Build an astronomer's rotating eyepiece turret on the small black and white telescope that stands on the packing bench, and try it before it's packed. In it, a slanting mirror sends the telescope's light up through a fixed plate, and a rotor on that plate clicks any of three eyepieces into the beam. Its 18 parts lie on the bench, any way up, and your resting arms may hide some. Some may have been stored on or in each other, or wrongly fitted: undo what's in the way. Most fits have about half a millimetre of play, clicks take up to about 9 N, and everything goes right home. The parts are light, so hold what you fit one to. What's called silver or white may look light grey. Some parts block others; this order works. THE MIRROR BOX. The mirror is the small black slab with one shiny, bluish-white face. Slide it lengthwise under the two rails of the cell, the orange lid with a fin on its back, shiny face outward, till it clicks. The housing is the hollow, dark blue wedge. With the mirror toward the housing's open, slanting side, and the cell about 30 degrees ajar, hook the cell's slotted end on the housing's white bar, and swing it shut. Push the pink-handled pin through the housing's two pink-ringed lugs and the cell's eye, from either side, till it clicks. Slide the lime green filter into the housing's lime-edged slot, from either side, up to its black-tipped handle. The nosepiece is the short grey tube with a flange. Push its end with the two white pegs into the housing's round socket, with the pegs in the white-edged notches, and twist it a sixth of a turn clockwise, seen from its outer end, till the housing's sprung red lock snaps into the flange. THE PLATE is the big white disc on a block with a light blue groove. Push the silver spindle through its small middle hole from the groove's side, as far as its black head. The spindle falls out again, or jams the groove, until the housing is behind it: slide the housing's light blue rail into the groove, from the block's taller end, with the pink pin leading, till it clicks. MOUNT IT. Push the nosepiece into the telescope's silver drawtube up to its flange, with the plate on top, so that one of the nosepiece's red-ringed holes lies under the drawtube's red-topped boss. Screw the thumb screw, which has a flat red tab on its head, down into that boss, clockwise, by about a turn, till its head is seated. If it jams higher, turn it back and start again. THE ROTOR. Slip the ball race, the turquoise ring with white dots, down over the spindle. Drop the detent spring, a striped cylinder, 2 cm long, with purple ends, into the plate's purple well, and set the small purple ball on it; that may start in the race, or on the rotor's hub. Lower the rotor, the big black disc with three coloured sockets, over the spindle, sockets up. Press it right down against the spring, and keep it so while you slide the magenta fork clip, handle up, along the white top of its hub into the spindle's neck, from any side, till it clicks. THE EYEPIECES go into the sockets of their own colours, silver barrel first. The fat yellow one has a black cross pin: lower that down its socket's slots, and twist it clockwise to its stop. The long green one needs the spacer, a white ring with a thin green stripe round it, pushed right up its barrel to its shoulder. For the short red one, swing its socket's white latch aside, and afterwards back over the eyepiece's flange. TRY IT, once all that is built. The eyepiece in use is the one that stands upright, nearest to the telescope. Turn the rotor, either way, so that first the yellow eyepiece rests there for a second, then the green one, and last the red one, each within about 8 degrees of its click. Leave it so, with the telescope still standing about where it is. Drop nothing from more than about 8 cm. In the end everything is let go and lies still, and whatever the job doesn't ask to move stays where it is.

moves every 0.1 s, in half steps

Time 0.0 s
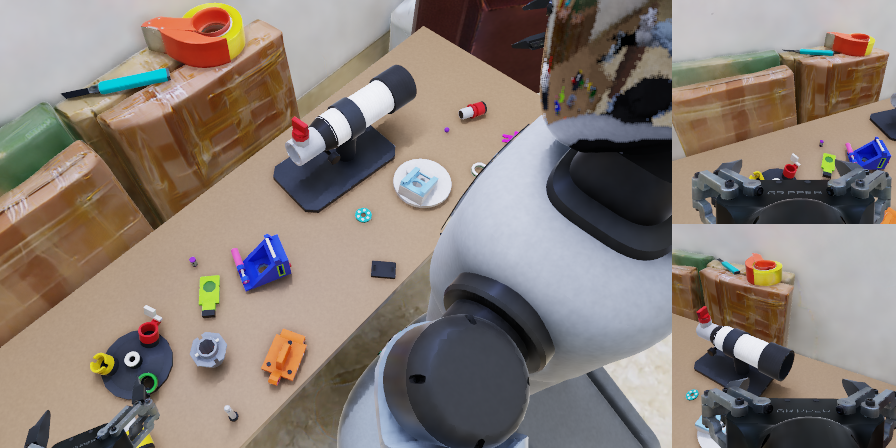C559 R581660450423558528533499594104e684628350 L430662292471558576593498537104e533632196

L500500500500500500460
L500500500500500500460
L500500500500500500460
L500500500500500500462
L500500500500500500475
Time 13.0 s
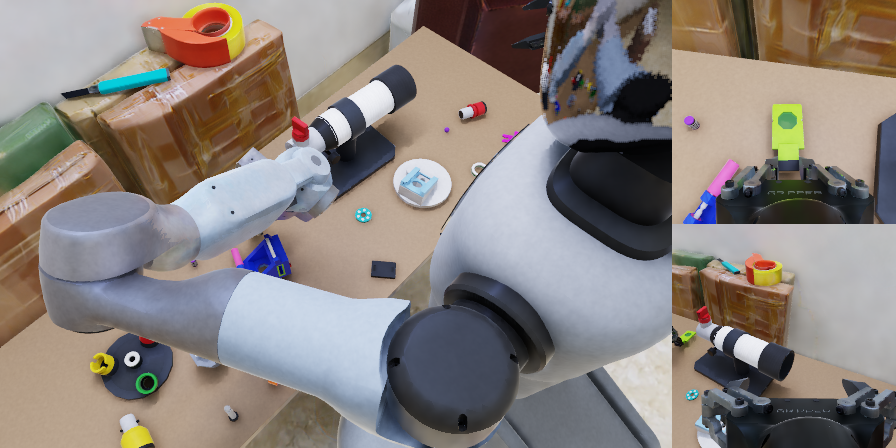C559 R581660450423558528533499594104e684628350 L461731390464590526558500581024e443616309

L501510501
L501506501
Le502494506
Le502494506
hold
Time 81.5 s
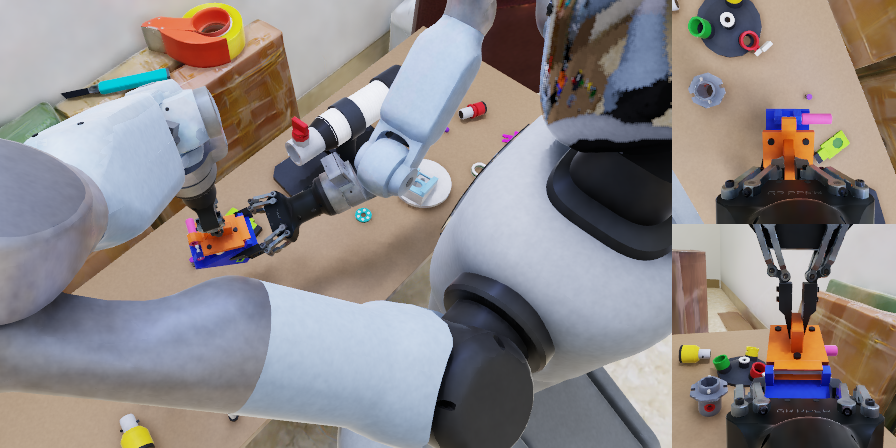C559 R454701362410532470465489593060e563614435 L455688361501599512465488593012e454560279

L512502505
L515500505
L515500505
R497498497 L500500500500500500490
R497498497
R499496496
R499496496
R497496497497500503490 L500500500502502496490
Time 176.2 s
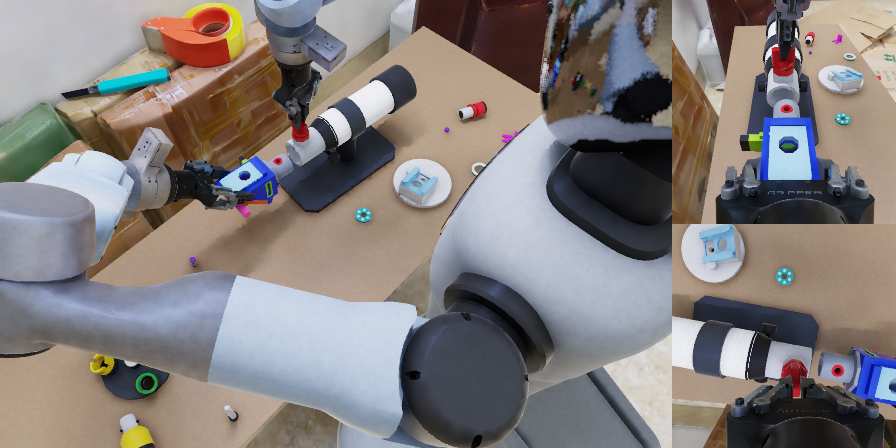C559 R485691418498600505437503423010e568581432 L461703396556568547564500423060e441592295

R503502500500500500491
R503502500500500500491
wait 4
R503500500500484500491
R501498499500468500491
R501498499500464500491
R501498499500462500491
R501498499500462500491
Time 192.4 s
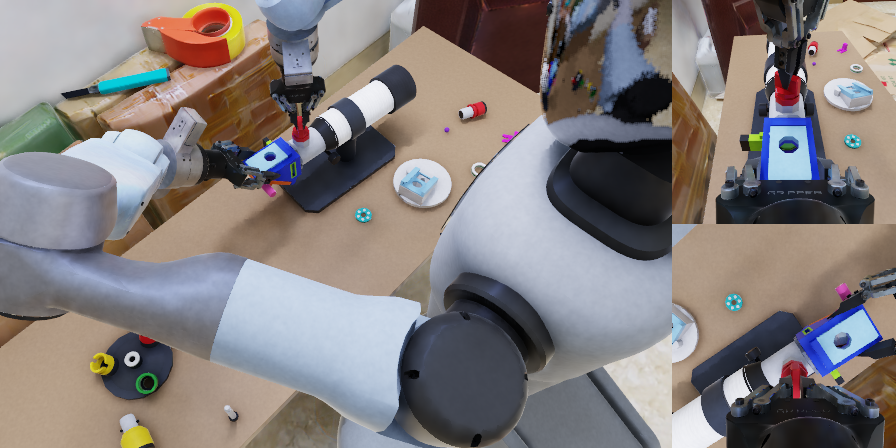C559 R486691418499600507400499492010e560562417 L472702407556568548564502423060e443592303

R500506497499522499491e508526525
R499506496497506500491
R500506497
R500506497
R500506497
R500506497
R500506497
R500506497
R502504496499516499491
R503502495499532499491
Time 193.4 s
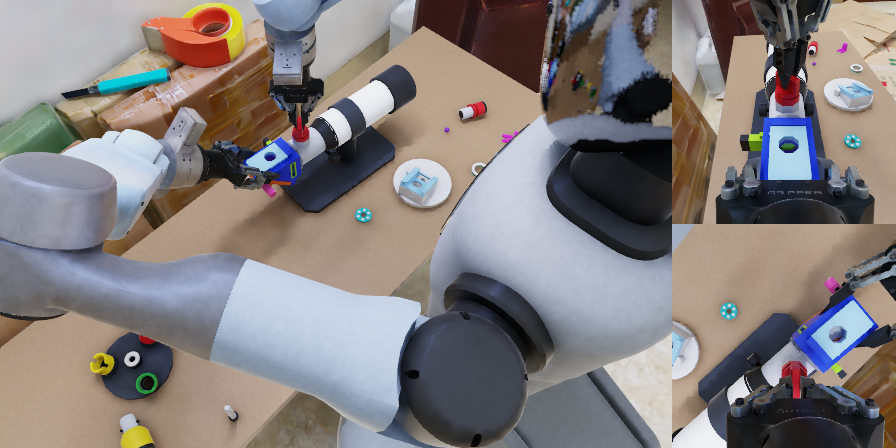C559 R486691418500600506400500503010e560564419 L472702407556568548564502423060e443592303

R503502495499536499491
R502502496499536499491e507522517
R502502496499536499491e507522520
R502502496497538500491
R502502496497536500491
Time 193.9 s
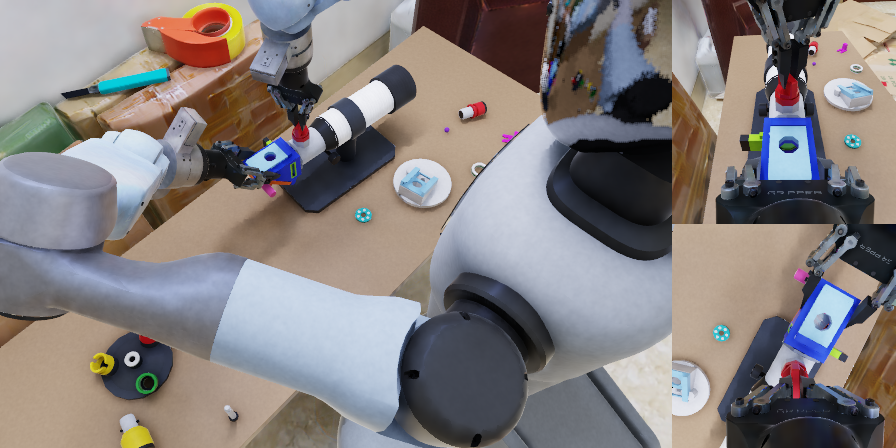C559 R486691418503600506408500539010e560568421 L472702407556568548564502423060e443592303

R502502496497536500491
R502502496497538500491
R502502496497538500491e494492490
R503500495497536500491e490484485
R503500497500536500491
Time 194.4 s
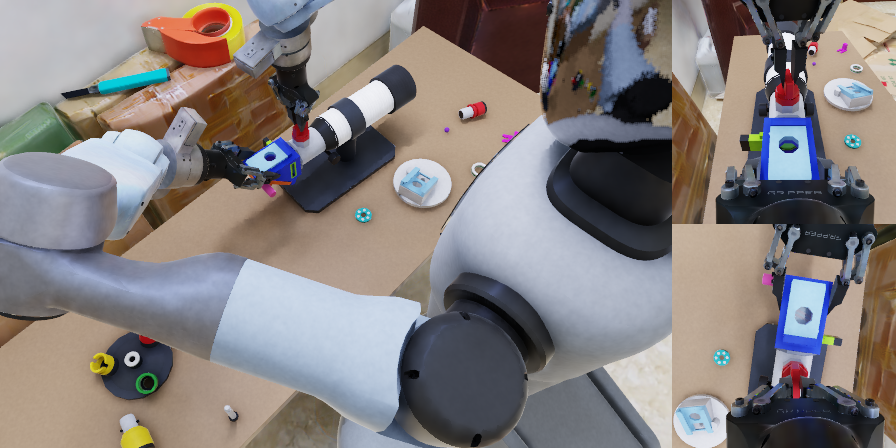C559 R486691418504600505427500568010e559567420 L472702407556568548564502423060e443592303

R502502496499526499491
R502502496499516499491e477472465
R502500496499514499491e482474468
R504500496500512500491
R503502495499514499491
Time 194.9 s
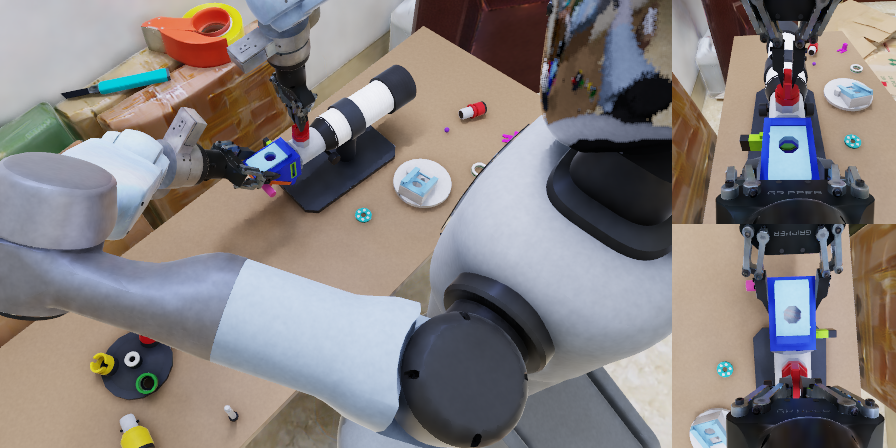C559 R486691418505600504439499579010e555561413 L472702407556568548564502423060e443592303

R503502495497514500491e485484474
R502500496499514499491
R503500495499514499491
R503502495499514499491
R500500500500500500491
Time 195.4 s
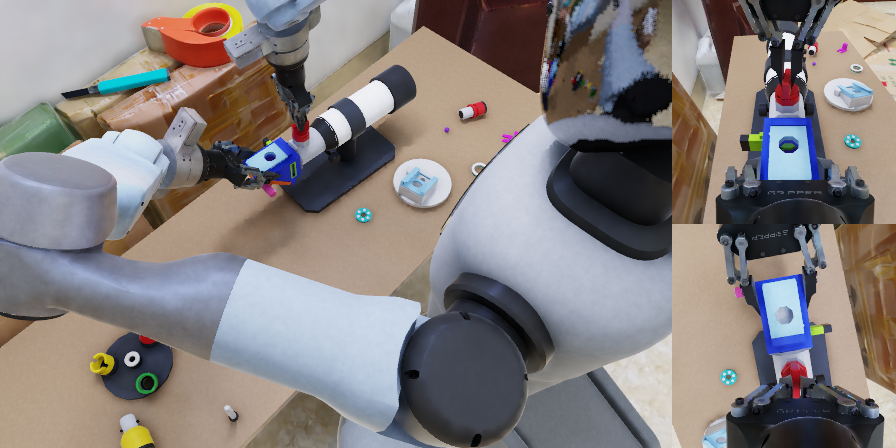C559 R486691418505600504448499585010e552558408 L472702407556568548564502423060e443592303

R500500500500500500491
hold
hold
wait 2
L500500500
L499500499
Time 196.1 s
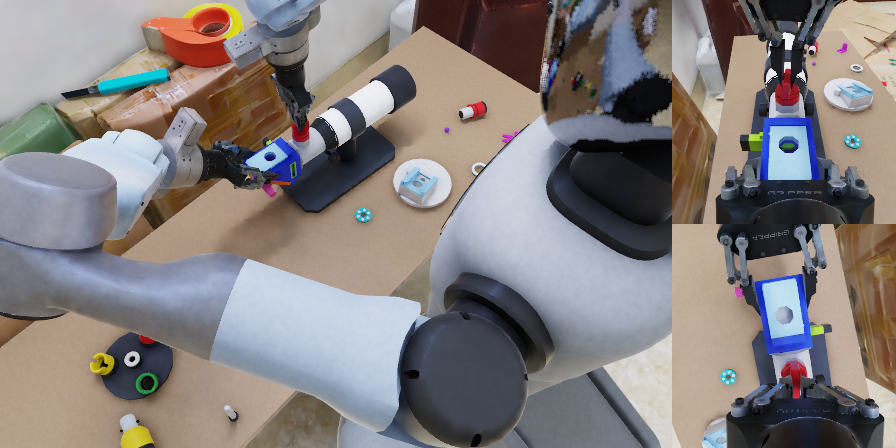C559 R486691418505600504448499586010e551558408 L472702407556568548564502423060e443592303

R500500500500500500514 L499500499500500500514
R500500500500500500510e495494491 L499500499500500500510
R500500497500500500508e494494490 L499500499499500501508
L498504494
L498504494
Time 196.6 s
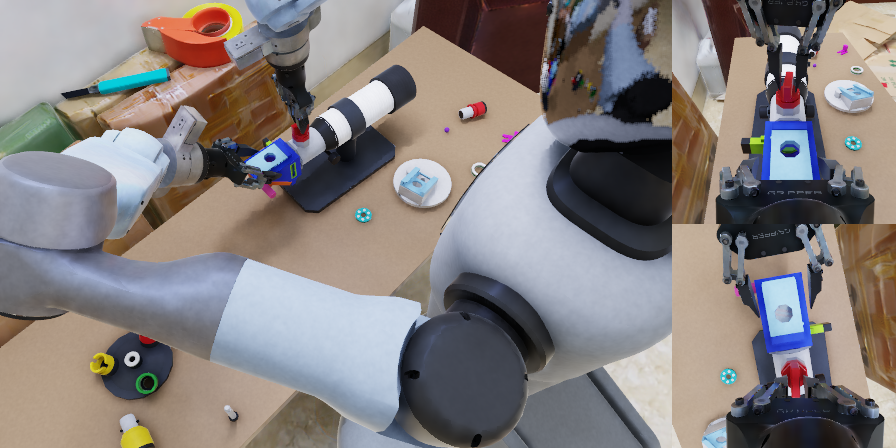C559 R486692418505600504449499586019e551558407 L472702407556567549564502423069e443592303

L499504496
L497504497
hold
hold
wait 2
R500488500 L489488491
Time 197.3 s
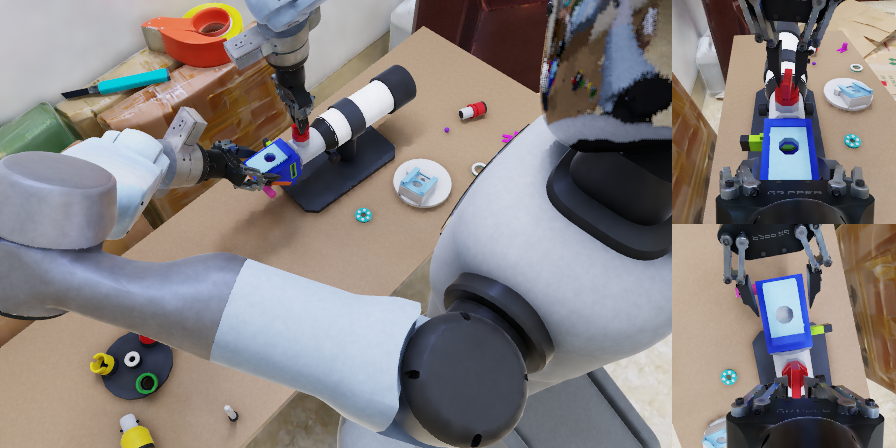C559 R486691418505600504448499586019e551557406 L472702406556568548564502423069e443591302

R499474501 L478474482
R497456500 L458452462500500500460
R494444500 L448440447500500500460
R494462500e504476475 L462458467501498501465
R493486501e497488481 L486484491501498501484
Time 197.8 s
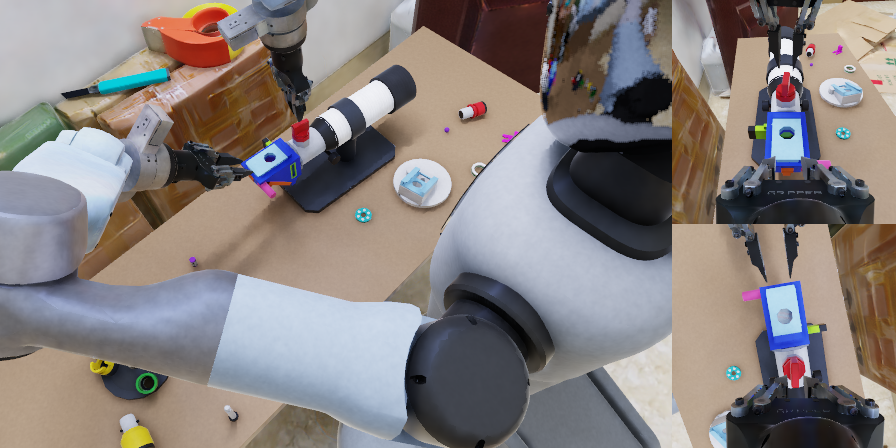C559 R485682417505600504448499586019e553552403 L463692398555568548564502423028e442586293

R501500504 L504498499500500500495
hold
hold
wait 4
L494504490499500501500e500498494
L474516456492502509500e503484482
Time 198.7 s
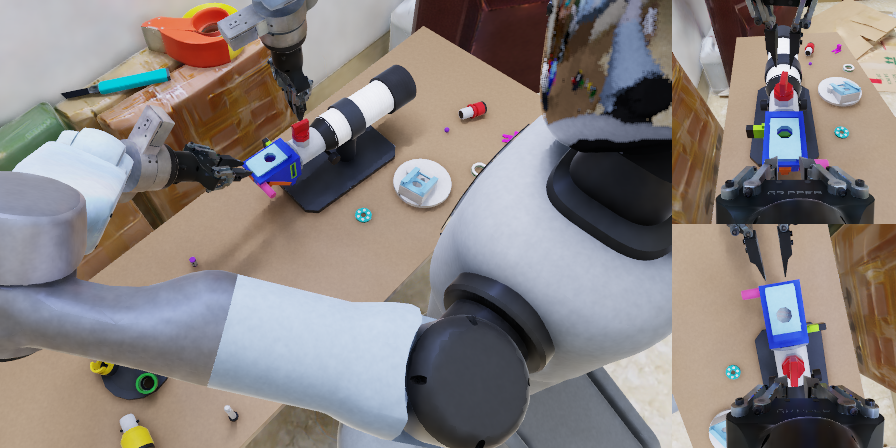C559 R485682418505600504448499586019e553552402 L463692397555569548564502423025e443586293

L449528412486502520500e507466462
L429534368481500527500e512450441
L420536331478500530500e517442426
L421536300474500531500e524440412
L434532283473500530500e530444401
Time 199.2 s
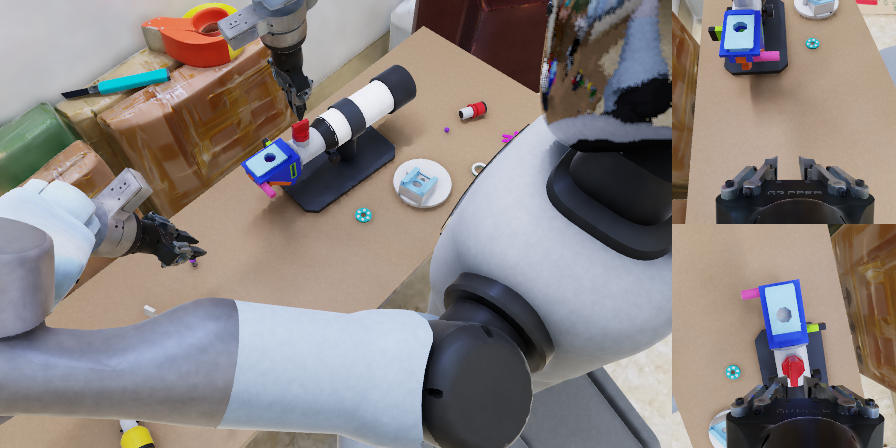C559 R485682418505600504448499586019e553552402 L443703356534589531562504421025e447573275

L458528281476500524500e536454396
L487528290479502519500e541466392
L519528307482504513500e542478393
L547528338488504508500e542490399
L564528374493506504500e540500409
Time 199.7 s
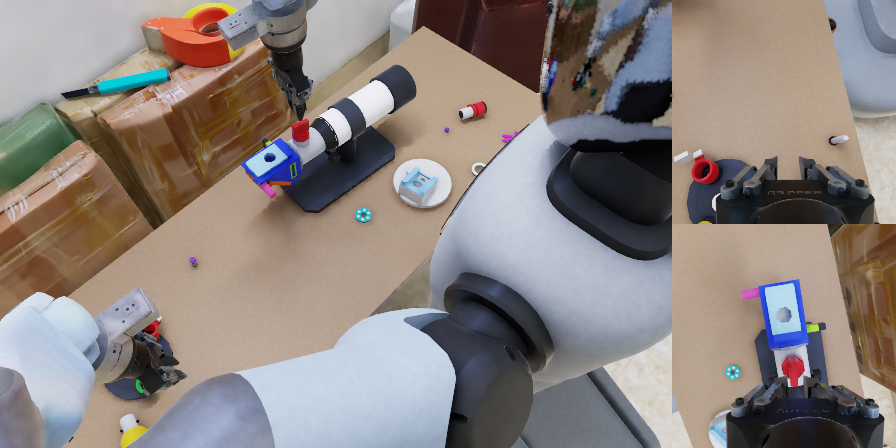C559 R485682418505600504448499586019e553552402 L441710311520597516559501419025e456566251

L574526408497508500500e533508423
L570520440500508497500e528512438
L559516464501506499500e521512455
L536508484e513508472
L519502494e506502489
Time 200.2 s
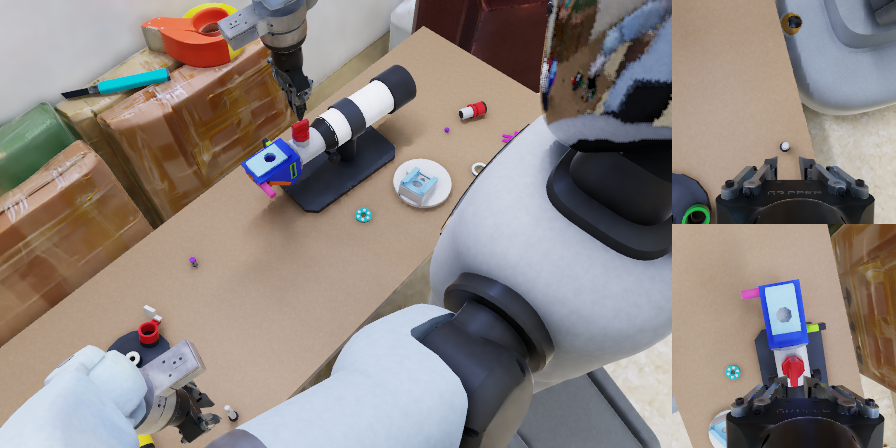C559 R485682418505600504448499586019e553552402 L456715296521597513554500416025e462569237

hold
hold
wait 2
L502510506
L504518510501502499500
L508522512
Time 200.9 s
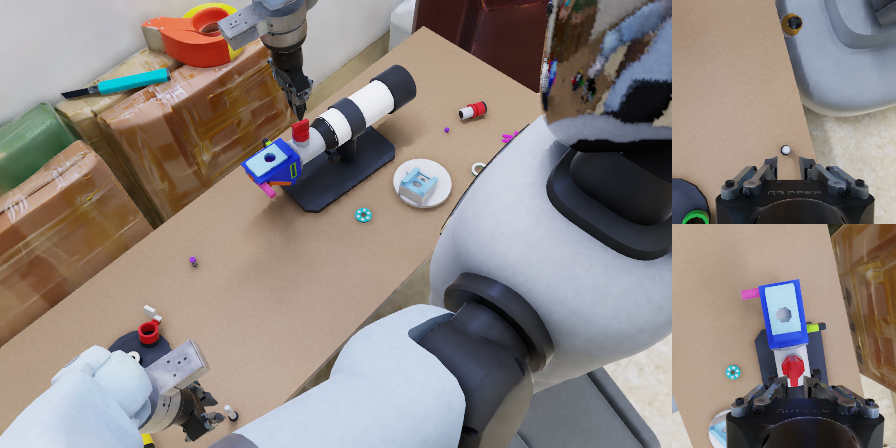C559 R485682418505600504448499586019e553552402 L457717297521597514553500415025e461571236

L504518507500502500500
L504516504
L503516503
L503518503
L503516503
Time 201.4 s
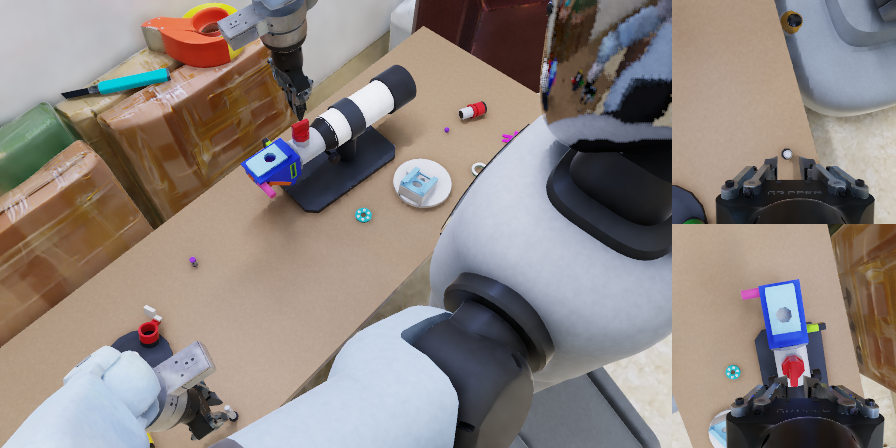C559 R485682418505600504448499586019e553552402 L458721298521597513552500415025e459576236

L503514503
L501512501
L501510501
L501508501
L500510503
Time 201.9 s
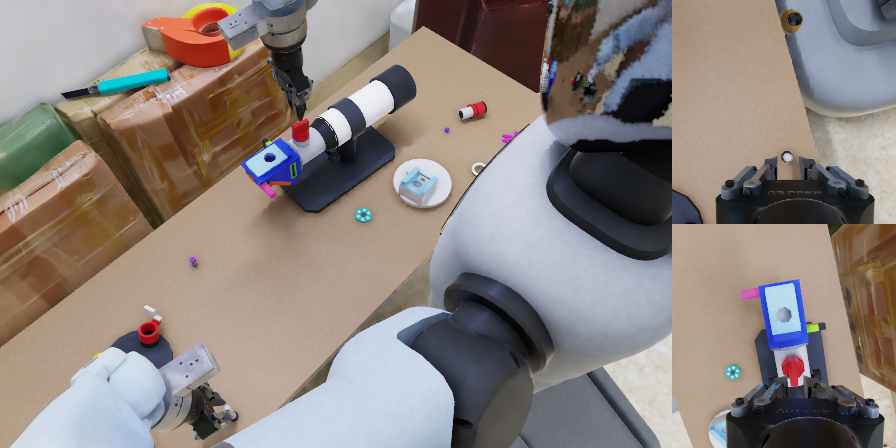C559 R485682418505600504448499586019e553552402 L459724298521597513552500415025e458578235

L500510503
L501510501
L501510501
L501510501
L501510501
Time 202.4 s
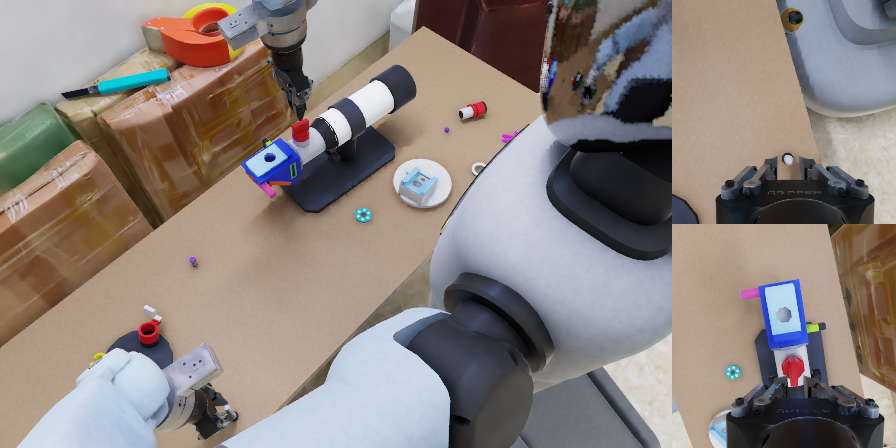C559 R485682418505600504448499586019e553552402 L459726299521597513552500415025e456581235

L501512501
L501512501
L501510501
L500504500500500500476
L499502501500500500476
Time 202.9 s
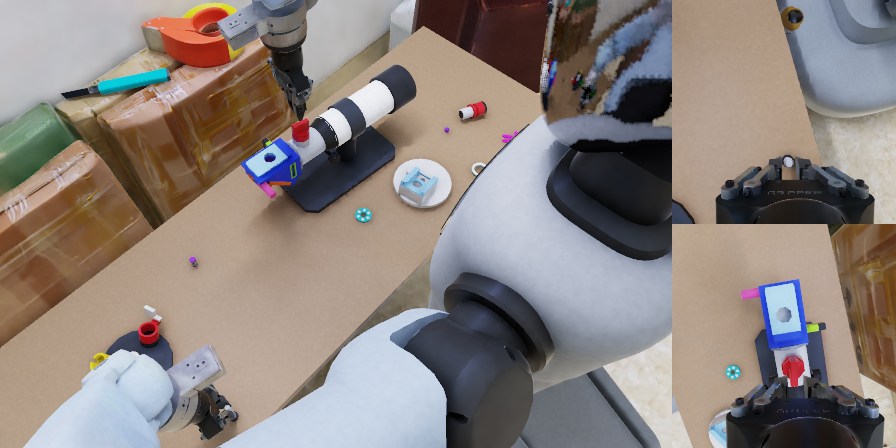C559 R485682418505600504448499586019e553552402 L460728299521597513552500415013e456583235

L497502500500500500484
L497500500500500500492
L499500499500500500492
L499500499500500500492
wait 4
R501494492493502504500 L500488500
R502488485487506506500 L500476500
R504484483483508507500 L501468501500500497492
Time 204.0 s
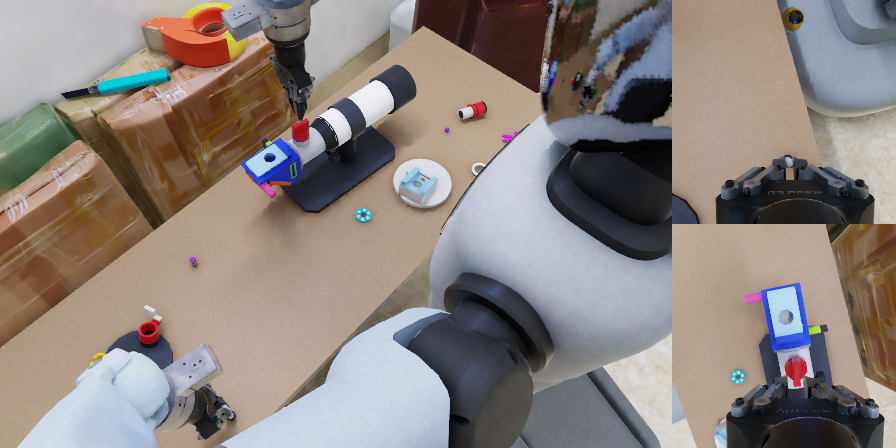C559 R486681417502600498451503587019e556551404 L459725299522597514553500415010e457581235

R502490485488504505500 L501478501
R502492487491502505509e510492499 L496480501502496493492
R503494482487504506509e513492499 L493476501501492486492
R505492488487506506507 L482474500501490486492
R506494489488504505500 L480476504502490487492
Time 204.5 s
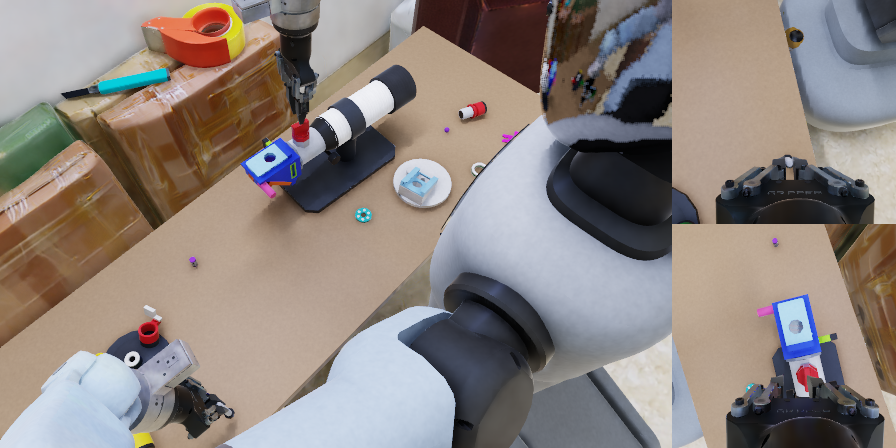C559 R486679413496599487454510588027e561550407 L458720299530594516557495418010e458579235

R505492482483506507500 L483478507503486482492
R506492473477508510500 L484478512503482473492
R506494471475510511500 L483480517503478470492
R506498468475510511500e531506523 L485482522503478470492
R506502479485506508500e514500506 L492490515504488483492
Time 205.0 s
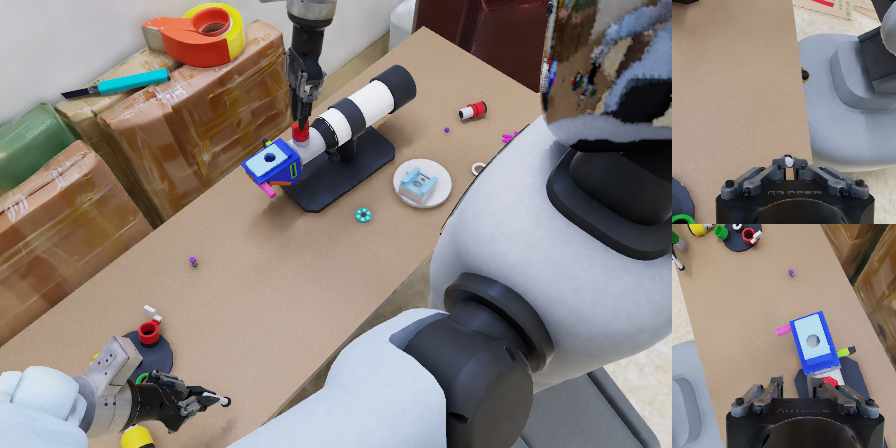C559 R486677408485594469459522589027e569552414 L455714302548584524567482428010e456585234

R509502484486504505500 L493490517504488483492
R504496478481506509500 L503484524504484475492
R505500485484506506500 L497490518503488482492
R508504482484506506500 L499490517501488483492
R506502476481508509500 L504484523503484476492
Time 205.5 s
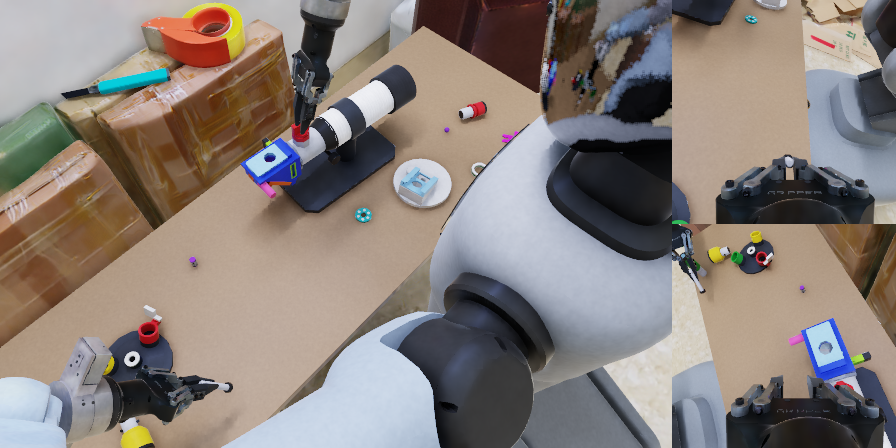C559 R487676404477588458462532587027e574554418 L456711307559574533571472436010e453590235

R508504479484506506500e513508512 L500488518503488482492
R507504478484506506500e508506509 L500490518501488483492
R506504479483506507500 L504484526503486479492
R508504482483506507500 L504488520501488480492
R508506479484506506500 L504490520501488480492
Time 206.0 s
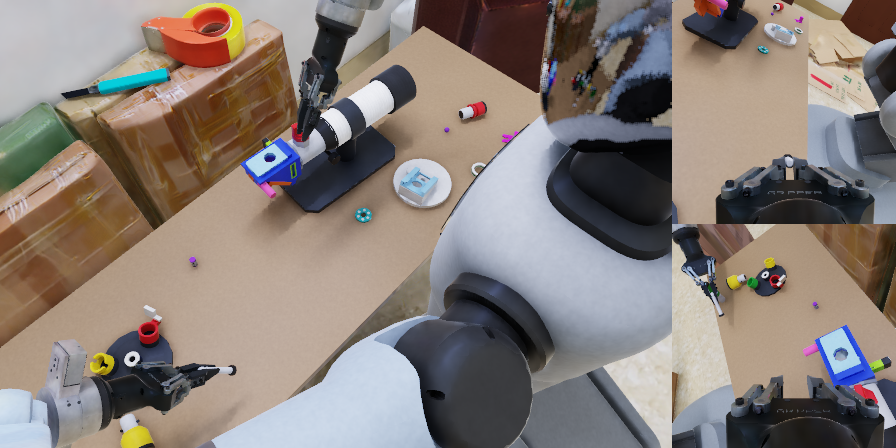C559 R488676400468579447464541584027e579558423 L456707312567562542572460444010e450593239

R507504478483506507500 L507488526503486479492
R507506478481506506500 L507488523503488479492
R507506481481506506500 L508488525501488480492e486508526
R506504479483506507500 L508488527501488480492
R506504479483506507500 L511488525503488479492
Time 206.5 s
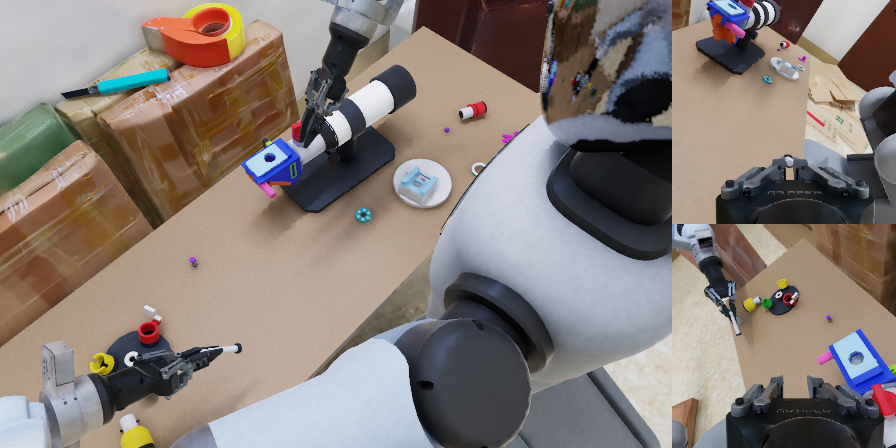C559 R488676396459567438466551579027e584563428 L458703318571548552570448452010e447596244

R505504482490504504500 L508494515501492486492
R504504483490504504500 L508494515499492487492
R503502482487504506500 L508486525502490485492
R504506480483506507500 L511486528503490482492
R504504483486504505500 L510490520502492485492
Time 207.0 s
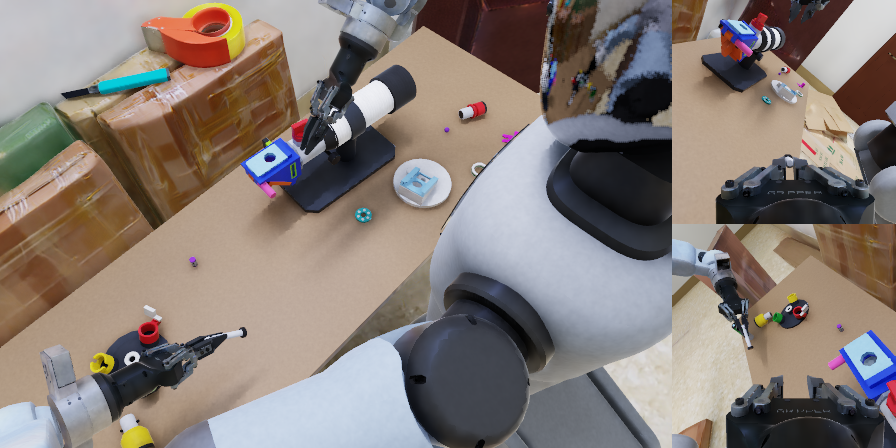C559 R489677393453559434466557575027e587568431 L459701323572539558567440457010e446599245

R505504482487502503500 L510492520501492486492
R503502482487504506500 L511490525501490483492
R503506482485506508500 L514486528503490482492
R504506483487504503500 L513490523502492485492
R503504482487504503500 L513490523502492485492
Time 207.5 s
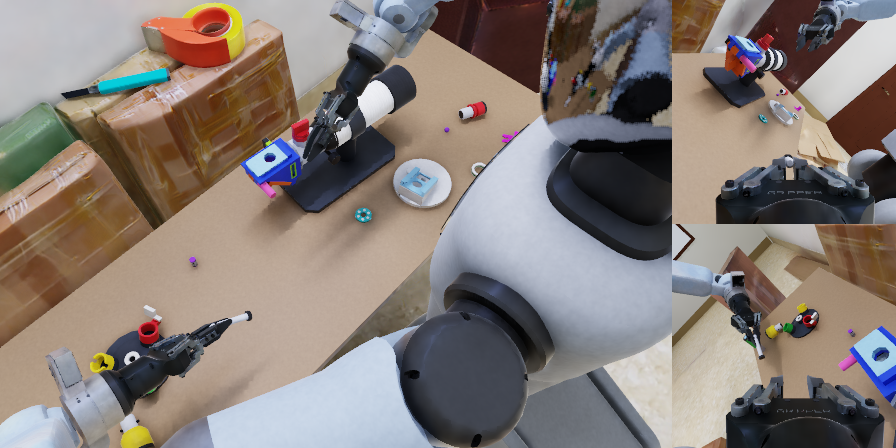C559 R490678390447548430466564569027e590575435 L461699329570527566562431462010e445602247

R501502483487504506500 L515488526502490485492
R505506482485504508500 L517486528503490482492
R503506482487504506500 L515486526504490483492
R503506482486504505500 L517490525502492485492e502518493
R503504482486504505500 L517488528502492485492e503518492
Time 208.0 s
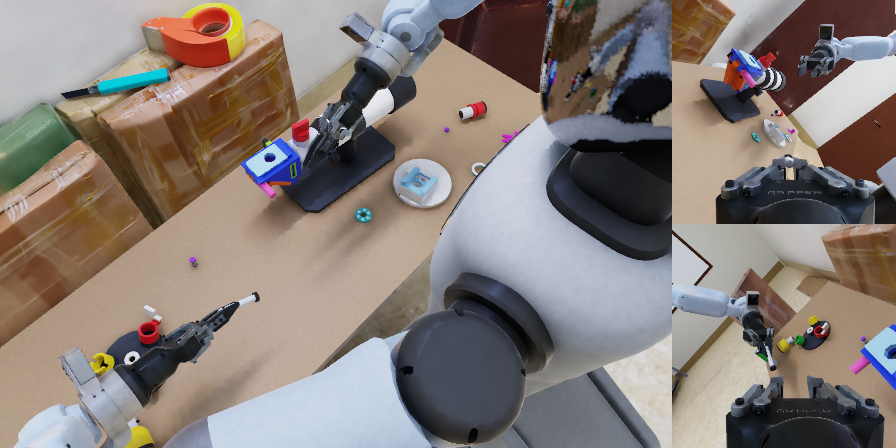C559 R490679387442537427465569563027e592581438 L464696335567517572555424466010e445605247

R504506483487506506500 L515486529504490483492
R504504483487506506500 L515488526501490483492
R504504486490502504500 L513492518501494489492
R502504487491502502500 L513490521502494490492
R499504490490504504500 L514488525502492487492
